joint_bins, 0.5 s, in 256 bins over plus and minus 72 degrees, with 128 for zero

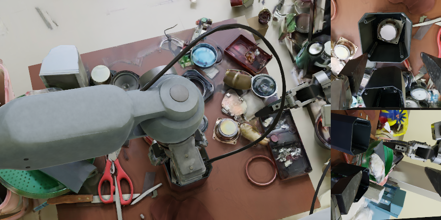R joints -131 -20 47 91 -73 23 67, 324 -217 235, 0 95 -31, -26 30 92, 84. L joints -27 -71 76 -111 7 3 71, 311 -47 175, 0 -8 -100, 0 100 -8, 70. Camera 111 57 1025, 34 -12 -93, -34 -94 0

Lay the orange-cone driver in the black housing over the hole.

done
